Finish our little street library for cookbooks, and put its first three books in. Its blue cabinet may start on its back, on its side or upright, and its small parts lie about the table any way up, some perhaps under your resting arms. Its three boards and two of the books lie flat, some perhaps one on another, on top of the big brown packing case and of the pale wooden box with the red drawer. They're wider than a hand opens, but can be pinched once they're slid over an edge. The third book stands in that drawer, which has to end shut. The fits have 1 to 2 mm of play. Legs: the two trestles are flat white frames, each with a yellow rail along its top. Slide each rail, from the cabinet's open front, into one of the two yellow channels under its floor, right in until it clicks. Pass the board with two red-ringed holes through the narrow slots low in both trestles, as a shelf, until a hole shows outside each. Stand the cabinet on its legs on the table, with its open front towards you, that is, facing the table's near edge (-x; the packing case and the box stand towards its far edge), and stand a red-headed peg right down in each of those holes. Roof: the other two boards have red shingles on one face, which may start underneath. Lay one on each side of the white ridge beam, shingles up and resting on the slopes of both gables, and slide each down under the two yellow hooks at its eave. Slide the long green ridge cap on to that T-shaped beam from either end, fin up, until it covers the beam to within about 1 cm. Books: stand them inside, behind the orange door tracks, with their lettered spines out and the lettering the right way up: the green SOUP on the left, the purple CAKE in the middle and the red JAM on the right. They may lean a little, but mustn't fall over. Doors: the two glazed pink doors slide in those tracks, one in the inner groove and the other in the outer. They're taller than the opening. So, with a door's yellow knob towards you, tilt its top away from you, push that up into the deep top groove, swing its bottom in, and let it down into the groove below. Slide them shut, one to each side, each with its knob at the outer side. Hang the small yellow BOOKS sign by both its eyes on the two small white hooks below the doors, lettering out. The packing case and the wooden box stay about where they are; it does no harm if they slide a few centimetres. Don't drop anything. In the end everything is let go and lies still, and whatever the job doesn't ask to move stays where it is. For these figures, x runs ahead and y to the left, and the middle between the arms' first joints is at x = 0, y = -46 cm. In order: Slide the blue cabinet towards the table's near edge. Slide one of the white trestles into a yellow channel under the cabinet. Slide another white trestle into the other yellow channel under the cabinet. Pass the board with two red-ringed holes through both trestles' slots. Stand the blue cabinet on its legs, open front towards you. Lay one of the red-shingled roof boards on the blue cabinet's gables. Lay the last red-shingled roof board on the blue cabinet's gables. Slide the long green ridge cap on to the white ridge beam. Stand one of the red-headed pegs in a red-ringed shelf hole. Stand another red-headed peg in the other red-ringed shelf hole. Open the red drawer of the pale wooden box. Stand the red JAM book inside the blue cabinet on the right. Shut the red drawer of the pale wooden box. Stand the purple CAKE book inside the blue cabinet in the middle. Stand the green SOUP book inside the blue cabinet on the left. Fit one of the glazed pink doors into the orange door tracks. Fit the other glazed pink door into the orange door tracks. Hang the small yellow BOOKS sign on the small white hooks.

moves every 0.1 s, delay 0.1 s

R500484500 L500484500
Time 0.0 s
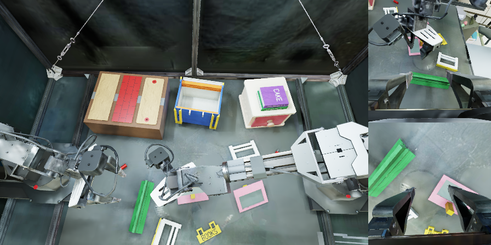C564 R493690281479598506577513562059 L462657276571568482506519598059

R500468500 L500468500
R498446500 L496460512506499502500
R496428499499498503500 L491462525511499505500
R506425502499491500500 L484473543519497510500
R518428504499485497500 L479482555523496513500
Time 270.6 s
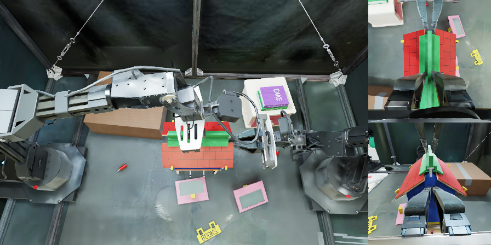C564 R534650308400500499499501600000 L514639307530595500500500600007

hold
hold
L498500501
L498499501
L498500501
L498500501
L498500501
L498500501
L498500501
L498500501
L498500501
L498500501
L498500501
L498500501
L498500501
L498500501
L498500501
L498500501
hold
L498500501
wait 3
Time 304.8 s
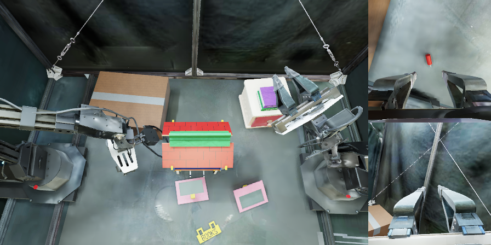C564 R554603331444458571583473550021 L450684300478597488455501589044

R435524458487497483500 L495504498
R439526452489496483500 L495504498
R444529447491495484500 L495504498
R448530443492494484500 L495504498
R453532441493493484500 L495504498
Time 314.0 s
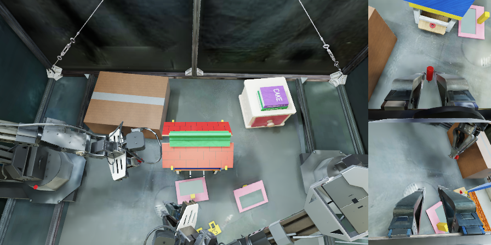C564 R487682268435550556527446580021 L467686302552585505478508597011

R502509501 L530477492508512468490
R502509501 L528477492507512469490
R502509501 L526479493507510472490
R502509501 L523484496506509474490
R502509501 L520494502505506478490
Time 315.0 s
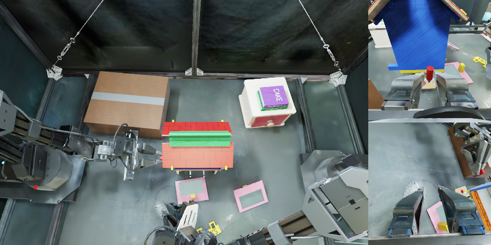C564 R487684268435551557526445579021 L487678303596529499501499600011

L503524514499498498490
L501512505
L500503500
L500502499
hold
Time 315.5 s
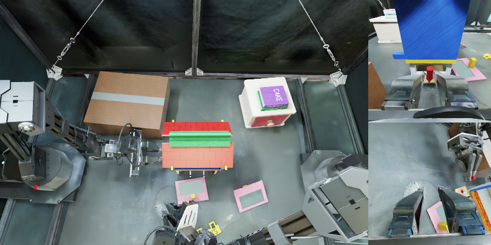C564 R487684268435551557526445579021 L488685307596526501499500600011

hold
L504504498
L507507497499500501490
L507505497
L507505495
L506505496
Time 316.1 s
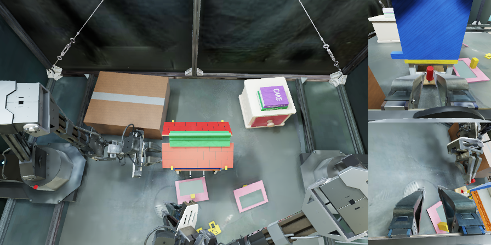C564 R487684268435551557526445579021 L491687307596527502498500600011

L507506495499501502490
L505505496
L505504497
L506504497
L507504498
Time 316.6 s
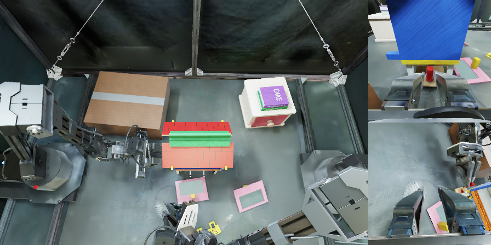C564 R487685268435551557526445579021 L493688307596528501499500600011

L504504497
L502503498
L501501497
L500501496
L500501497
L500501497
L500501497
L500501497
L500501497
L500501497
L500501497
L500501497
L500501497
L500501497
L500501497
L500501497
L500501497
L500501497
L500501497
L501500497
L501500497
L500500497
L500500497
L500500498
L500500498
L503500499
L506500499499500499490
L505500499
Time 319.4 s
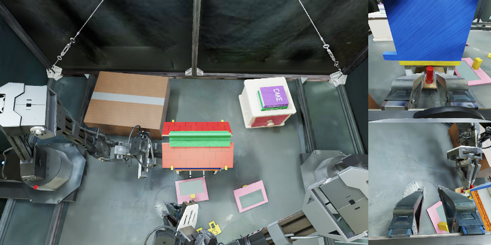C564 R487685268435551557526445579021 L495689307596528501499500600011

L502501499
hold
L501500498
L501500498
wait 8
L500500500
L500501501500501501490
hold
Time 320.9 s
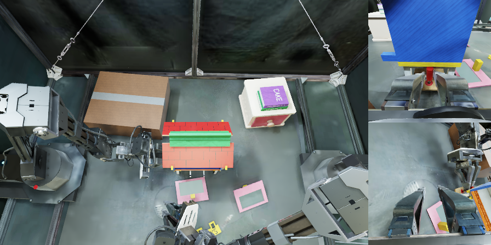C564 R487685268435551557526445579021 L496689306596528501499501600011

L500500502
L499500503
L499499504
L499499504
L500499503
L500499504
L500499504
L500499504
L499499504
L499499504
L499499503
L499499503
L500499503
L500499504
L499499503
L499499503
L499499503
L499499503
L499499503
L500499503
L499499504
L499499503
L500499504
L499499503
L499498504
L499497506500499501490
L499497506
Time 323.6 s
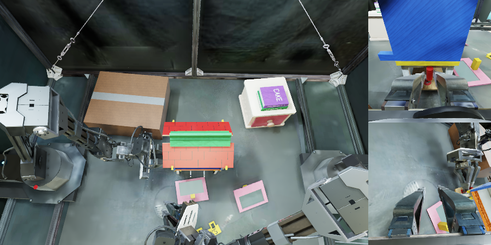C564 R487685268435551557526445579021 L496690306596529499501501600011

L499497505
L499498504
L500497504
L500497504
L499498503
L500498503
L500497503
L500498503
L500497503
L500498503
L500497503
L500498503
L500497503
L500498503
L500497503
L500498503
L500498503
L500498503
L500497503
L500498503
L500498503
L500497503
L500498503
L499498503
L500497503
L499498503
L500498503
L500498503
L500498503
L500498504
L500498506
L500499505
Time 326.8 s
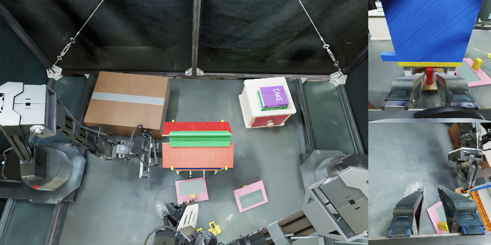C564 R487685268435551557526445579021 L496689307596530500500501600011

L500499503
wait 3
L501499499
L502499497
L502499496
L501499496
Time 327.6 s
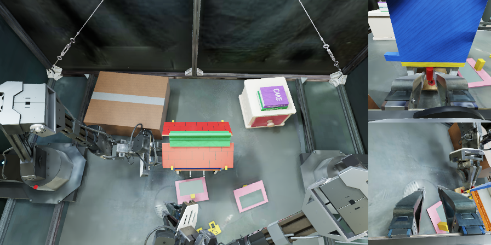C564 R487685268435551557526445579021 L496689308596530501499501600011

L501499496
L501499496
L501499497
L501500497
L501499497
L501499497
L501499497
L501499497
L501500497
L501500497
L501500497
L500499497
L500500498
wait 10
L500501499
hold
L500502499
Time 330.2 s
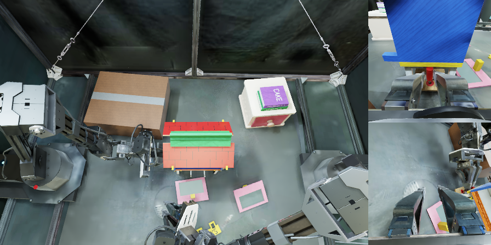C564 R487685268435551557526445579021 L496689307596529500499501600011

hold
L500503500
L500505500
L500504500
L499504501
L499505501
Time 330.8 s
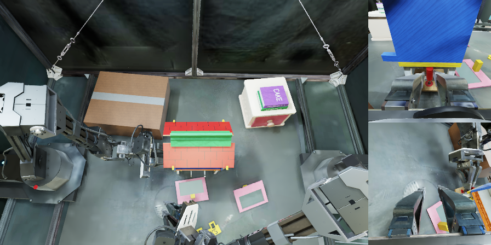C564 R487685268435551557526445579021 L496689307596529500499501600011

L499507501
L500506501
L500504501
L500503501
L500503501
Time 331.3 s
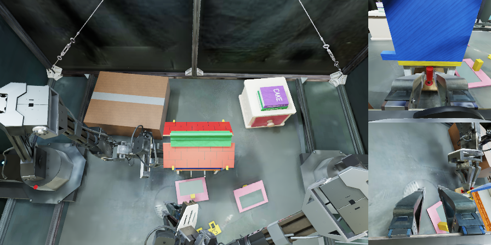C564 R487685268435551557526445579021 L496689307596529500499502600011

L500503502
L500503501
L500503501
L500503501
L500503501
L500503501
L500503501
L499504501
L499503501
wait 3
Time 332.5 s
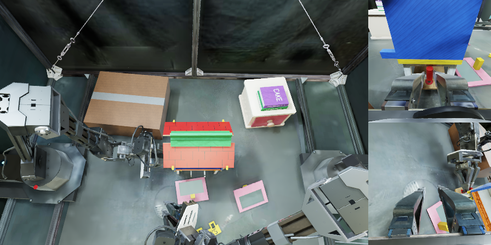C564 R487685268435551557526445579021 L496690307596529500499501600011

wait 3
L499500500
L498499500
L497500500
L495500500
L495500500
L495501500
L497500501
L497501501
L496502501
L497503501
L497504501
